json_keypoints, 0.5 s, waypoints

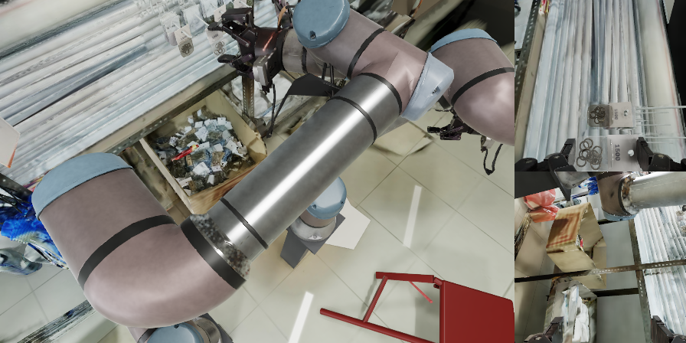R -82 -737 396, 88 43 -22, 25 -3 97, 87. L 350 -236 737, 93 27 -25, 26 -1 97, 66. Camera -88 97 1160, 33 -34 -88, -72 -69 0
{"right": {"points": [-187.3, -788.6, 422.0, -95.7, -735.7, 344.0, -68.4, -738.6, 447.8]}, "left": {"points": [237.9, -267.9, 766.5, 360.9, -236.3, 778.3, 338.3, -235.4, 694.9]}}

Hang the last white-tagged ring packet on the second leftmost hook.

{"right": {"points": [-187.4, -788.5, 422.3, -95.9, -735.7, 343.9, -68.5, -738.6, 447.9]}, "left": {"points": [244.9, -269.2, 767.5, 362.7, -237.4, 760.3, 350.5, -236.7, 715.2]}}
